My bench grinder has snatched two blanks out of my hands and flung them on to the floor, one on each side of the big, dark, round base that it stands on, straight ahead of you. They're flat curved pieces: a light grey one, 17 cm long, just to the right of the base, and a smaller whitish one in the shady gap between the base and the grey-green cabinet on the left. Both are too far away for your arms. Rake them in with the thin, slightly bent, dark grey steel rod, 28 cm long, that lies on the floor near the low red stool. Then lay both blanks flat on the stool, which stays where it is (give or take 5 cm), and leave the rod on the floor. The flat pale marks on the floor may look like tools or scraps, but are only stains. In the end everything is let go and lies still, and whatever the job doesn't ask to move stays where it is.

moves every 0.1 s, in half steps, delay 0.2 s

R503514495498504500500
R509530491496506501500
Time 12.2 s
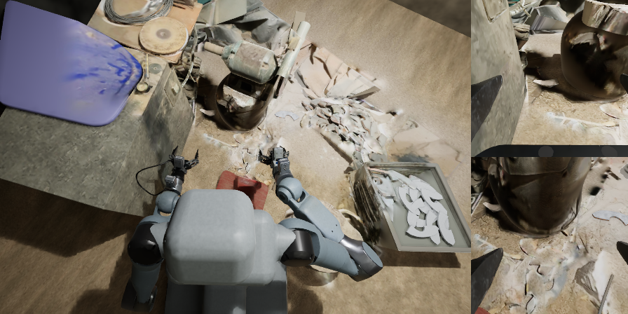C573 R542765343486558580599500516102e614724214 L441764344516528595599500483102e414739183

R513554482494510503492e510486500
R519568477492514503492e510486500
R514568474492512501494
R513566476492512501494
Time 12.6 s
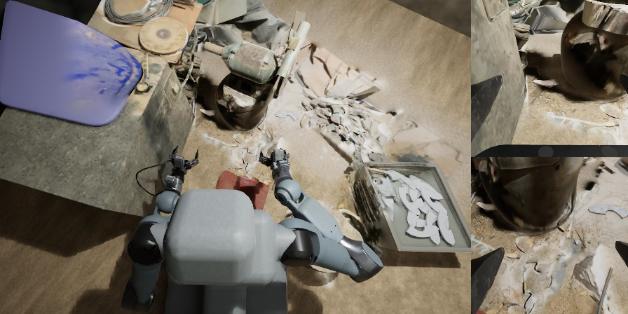C573 R544771341490559580599502510098e614724213 L441764344516528595599500483102e414739183

R516572475492512501495
R518574475490512502500e488512490
R520576473490514502495e486514490
R518574475492514501495
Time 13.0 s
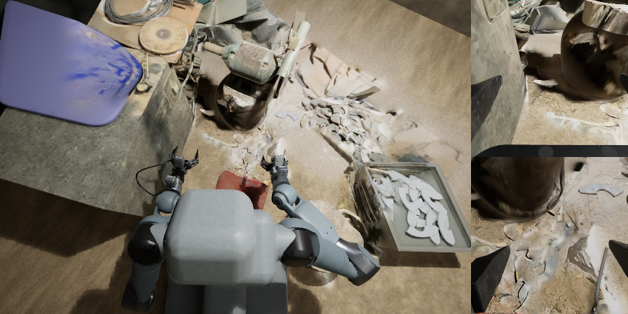C573 R548786336497563577600503501090e611726211 L441764344516528595599500483102e414739183

R518576473490512500500
R518574473490512500500
R518572475492512499500
R518574473492512499500
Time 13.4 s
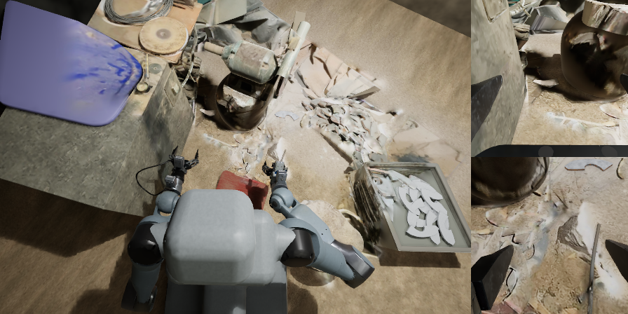C573 R551798332503567574600504492085e608729209 L441764344516528595599500483102e414739183

R520574473490512500500
R520574475490512500500
R520572475490512500500
R518572475492510499500
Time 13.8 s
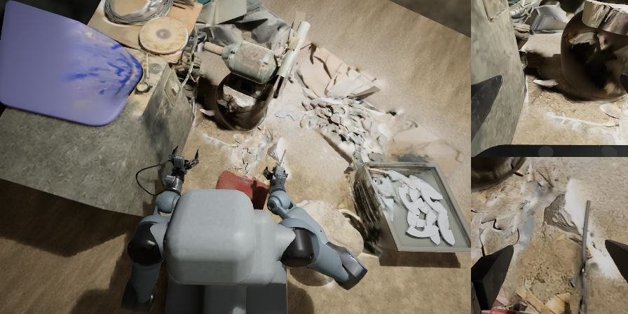C573 R555812328510571570599503484085e604733206 L441764344516528595599500483102e414739183

R519572477492510499500
R517568477492508499500
R510544486494506499500
R508534489496504499500
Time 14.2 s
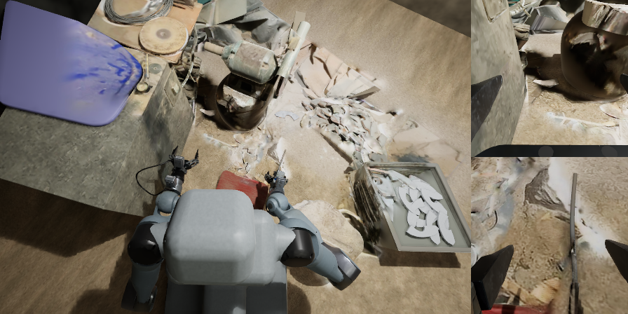C573 R559825323515575565597501476085e600736205 L441764344516528595599500483102e414739183

R507532491496504499500
R508534489496504499500
R505528491
R505522493498502500500
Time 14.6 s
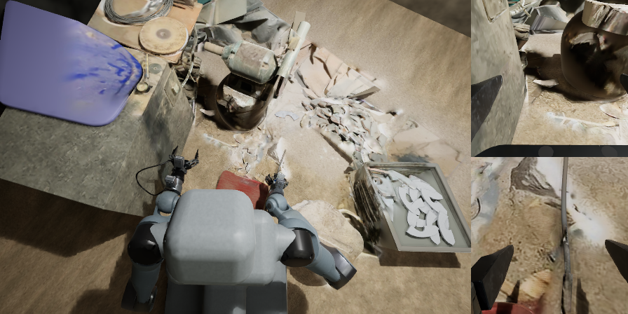C573 R561833321518577561596499473085e597738205 L441764344516528595599500483102e414739183

R501518494496502501500
R501516496
R503516495
R503516493498502500500
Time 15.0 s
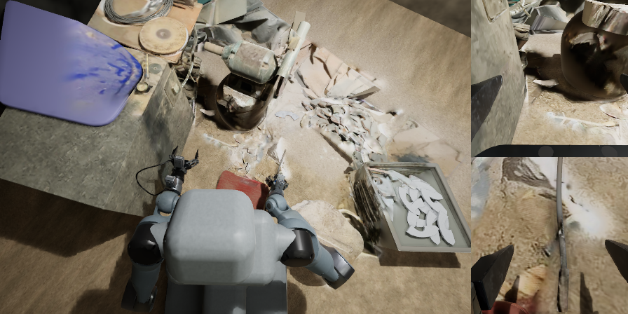C573 R562837319519578560596498472085e596739206 L441764344516528595599500483102e414739183

R501514494
R498508498
R498504500
hold
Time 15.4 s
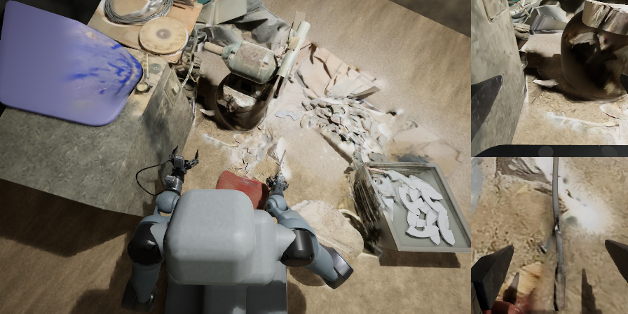C573 R563839318520578559596498471085e595740206 L441764344516528595599500483102e414739183

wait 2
R498510500
R500520502
R505538505500502500500
R507552509
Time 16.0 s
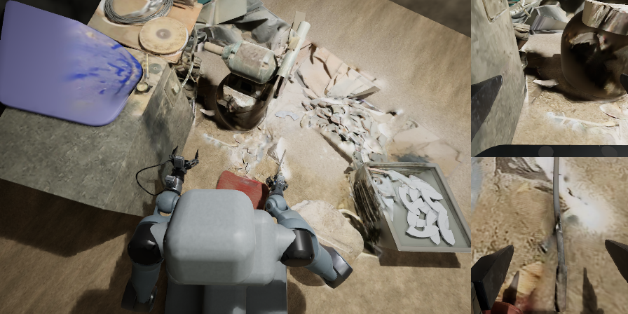C573 R563841318519579559596499471085e595741206 L441764344516528595599500483102e414739183

R507556509
R509554509498502498500
R507542509
R505532507
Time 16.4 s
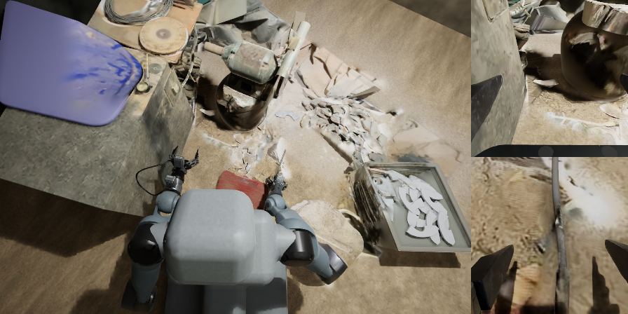C573 R564851320520579558595499470085e591744209 L441764344516528595599500483102e414739183

R505520505
R502512502
R500504502502500500460
R500502500502500500460
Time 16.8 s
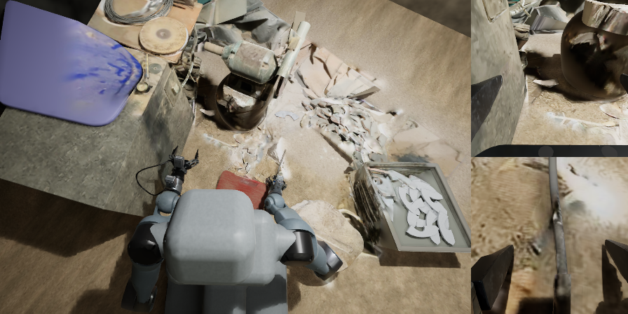C573 R565856321520579558595498469085e589747211 L441764344516528595599500483102e414739183

R500502498500500500460
R500502498498500500460
R497502496498500500460
R497504496498500500468
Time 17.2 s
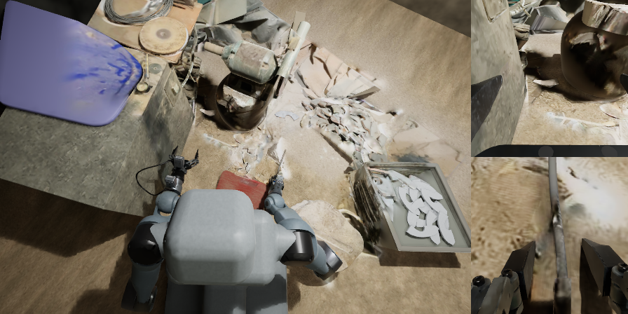C573 R565856322521578559595498469039e589747211 L441764344516528595599500483102e414739183

R497502496498500500484
R499502496500500500492
R499502496500500500492
R499502496500500500492
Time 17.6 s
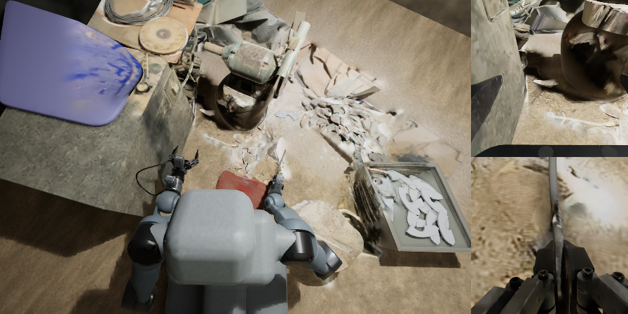C573 R565856322521578559595498469009e589747211 L441764344516528595599500483102e414739183

R499488496
R499472496
R502444500
R503422504
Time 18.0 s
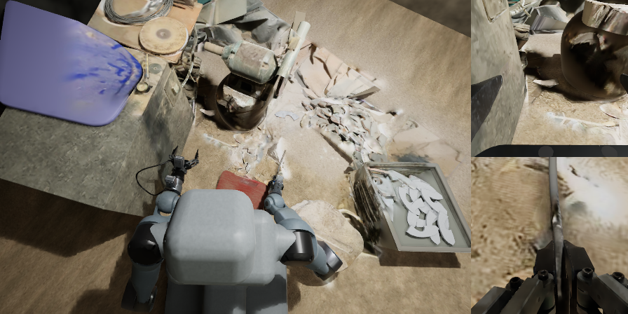C573 R564855321520579558595498469009e589746211 L441764344516528595599500483102e414739183

R501430506
R499446504
R502472502
R502488502
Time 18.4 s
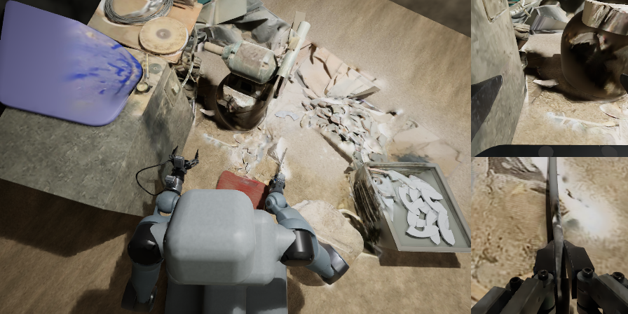C573 R564843321520579558595498469009e593743208 L441764344516528595599500483102e414739183

R504498499
hold
hold
R502498502
R502498502
R502498502
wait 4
R506498511499504504492
R510496523499510506492
R517492548502518512492
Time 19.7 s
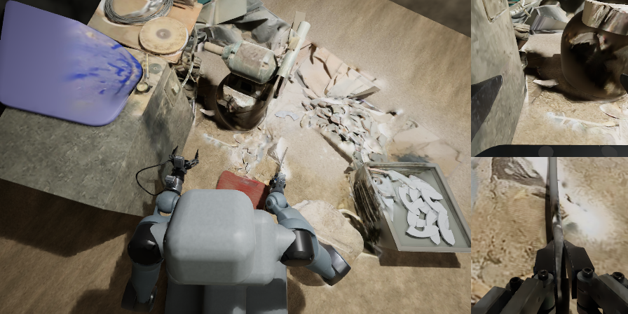C573 R565841322520579558595499468009e593743209 L441764344516528595599500483102e414739183

R520496562501526518492
R530492574501528520492
R530490576503528520492
R524492551502520512492
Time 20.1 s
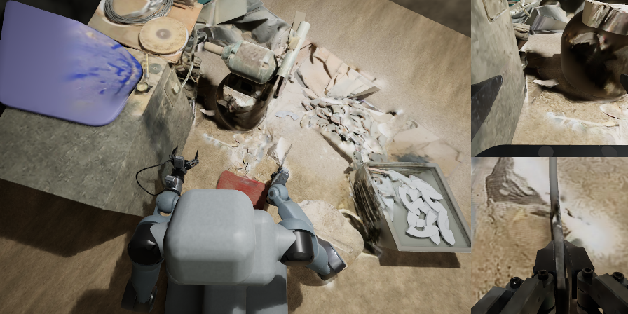C573 R568840332519582554588510454009e590747213 L441764344516528595599500483102e414739183

R517492548502520514492
R515490558501524522492
R515488546502518514492
R517484546504518514492
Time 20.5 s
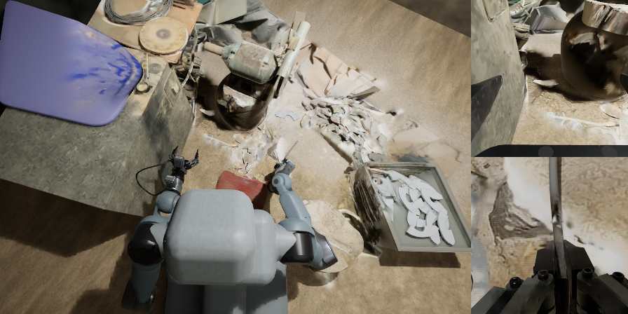C573 R571838342518583552580519442009e585751218 L441764344516528595599500483102e414739183

R510486551504522524492
R516474568508526527492
R521472570508526525492
R514474567506526527492
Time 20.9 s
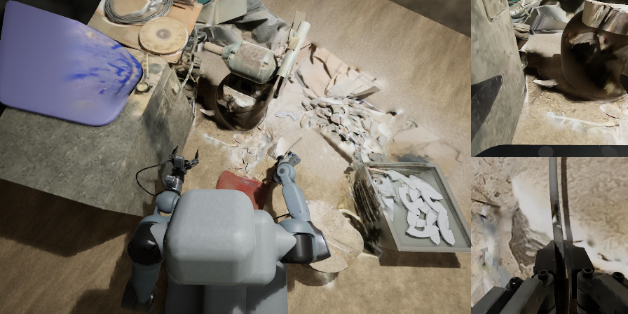C573 R573834354513584553564533431009e580754226 L441764344516528595599500483102e414739183

R514472567508526529492
R512470565508524529492
R509470561510522529492
R508468564510522529492
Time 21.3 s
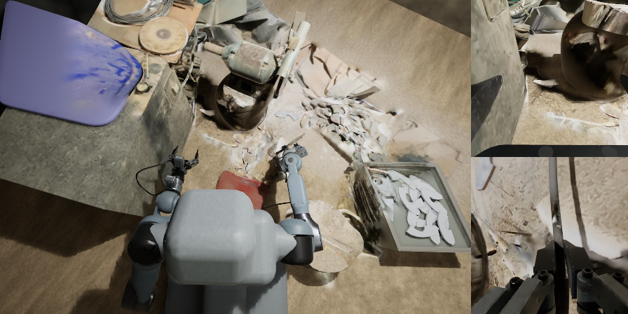C573 R575829367505583555543548424009e575757234 L441764344516528595599500483102e414739183

R507468562511522531492
R507468562511522531492
R509468561511522531492
R505470562511522531492e494498539
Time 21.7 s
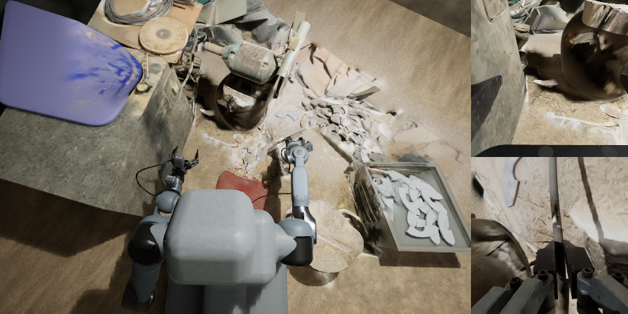C573 R576822379496579561520560423009e571758242 L441764344516528595599500483102e414739183

R505470562513522530492e500496538
R507472558512520528492
R506474556511518531492
R503472558511518533492
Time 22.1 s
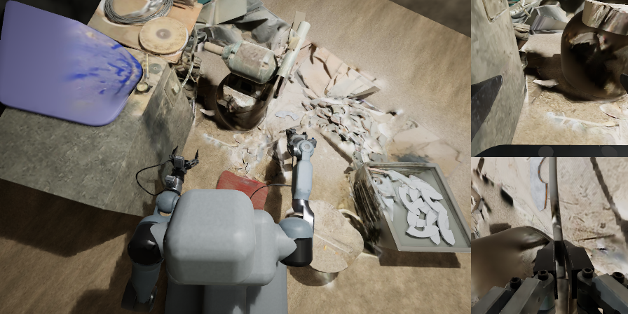C573 R577815391489572568494568427009e569758249 L441764344516528595599500483102e414739183

R505472558513520530492
R503476558513520530492e499492533
R501480557513518532492e505490532
R504486554513516530492
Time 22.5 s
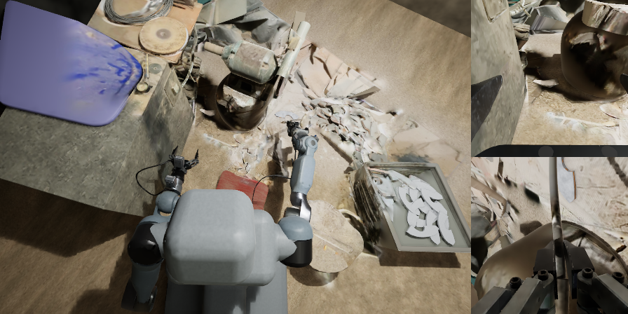C573 R577810402484564575472570434009e566758256 L441764344516528595599500483102e414739183

R502492552511518531492
R502496552511518533492
R502496552513518532492e498486539
R503500546511516531492e503486536
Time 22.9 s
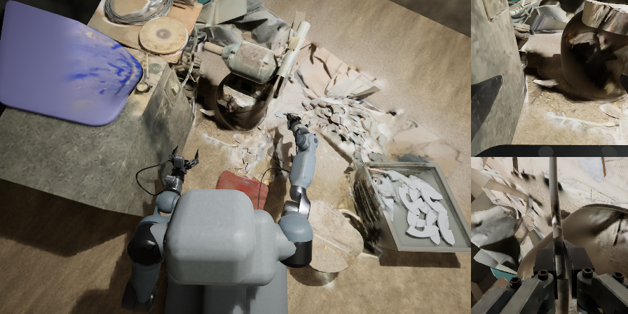C573 R578806413481553583450567446009e565756263 L441764344516528595599500483102e414739183

R501506536508512523492
R501502532507510519492
R499502518504506512492
R498500516503504510492
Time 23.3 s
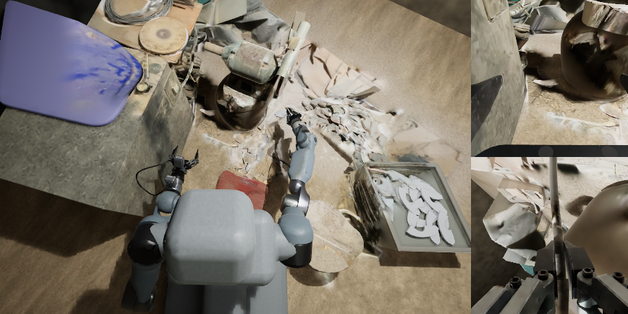C573 R578806421480542588432559457009e564754270 L441764344516528595599500483102e414739183

R500498516504506512492e512492512
R499498518504506512492e514490512
R500504514503504508492
R498502514503504510492
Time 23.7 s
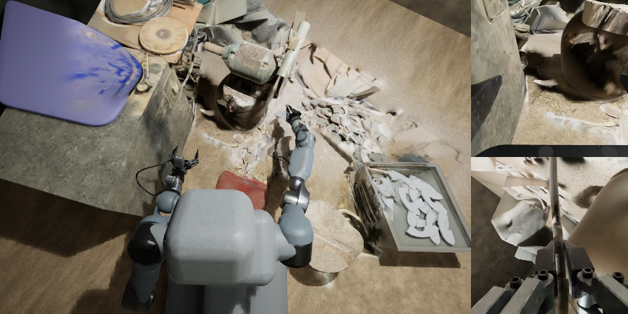C573 R578805425481538591426554461009e563752273 L441764344516528595599500483102e414739183

R498500514503504510492
R498500512503504508492
R499500508
hold
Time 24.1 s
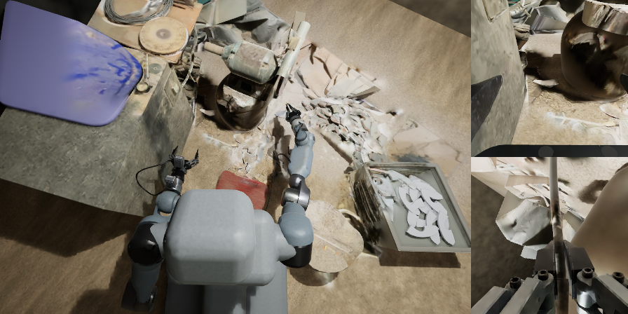C573 R578805428481535592422551464009e564751276 L441764344516528595599500483102e414739183

hold
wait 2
R500506500
R502514498
R501528492
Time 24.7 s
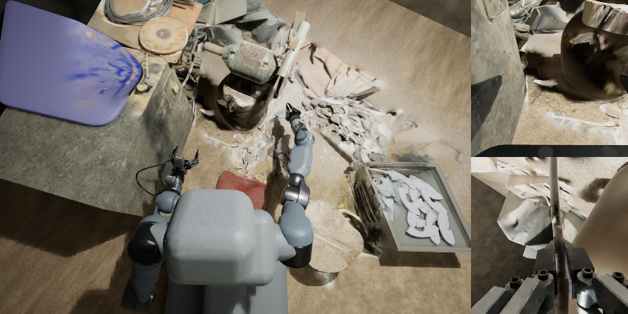C573 R578805428481534592421550465009e564750277 L441764344516528595599500483102e414739183

R500536486
R496534472
R490528461
R482518446
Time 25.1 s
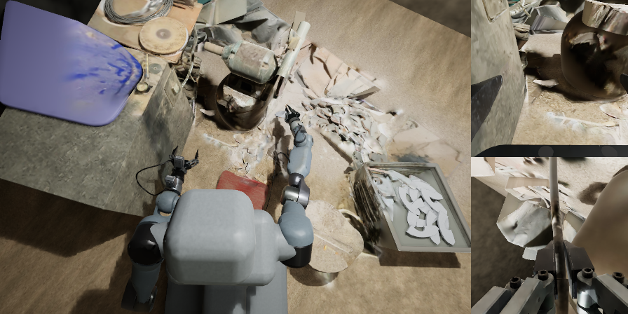C573 R578809427481533592421550466009e563751276 L441764344516528595599500483102e414739183

R478510437
R475508429
R474508425
R472506425
